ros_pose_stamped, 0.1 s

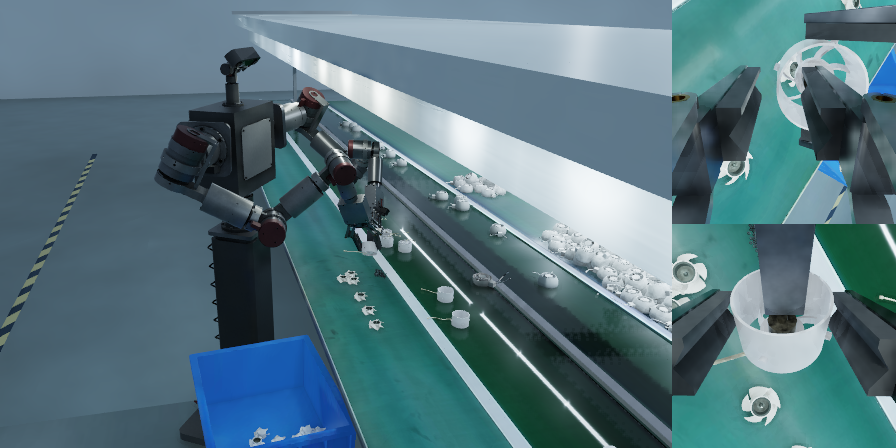R 430 -27 142, 19 40 -90, 98 0 21, 52. L 432 -1 137, 17 -63 -76, -13 -78 62, 24. Camera 934 -1742 871, -32 88 -34, 94 34 0
right_pose: {position: {x: 0.4298, y: -0.0265, z: 0.1418}, orientation: {x: -0.673, y: -0.705, z: -0.215, w: 0.069}}
right_gripper: {position: 0.0525}
left_pose: {position: {x: 0.4319, y: -0.0007, z: 0.1368}, orientation: {x: 0.937, y: -0.033, z: 0.101, w: 0.333}}
left_gripper: {position: 0.0237}

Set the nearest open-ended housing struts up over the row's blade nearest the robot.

right_pose: {position: {x: 0.4315, y: -0.0281, z: 0.1408}, orientation: {x: -0.674, y: -0.704, z: -0.214, w: 0.066}}
right_gripper: {position: 0.0463}
left_pose: {position: {x: 0.4319, y: -0.0007, z: 0.1365}, orientation: {x: 0.937, y: -0.033, z: 0.100, w: 0.333}}
left_gripper: {position: 0.0117}
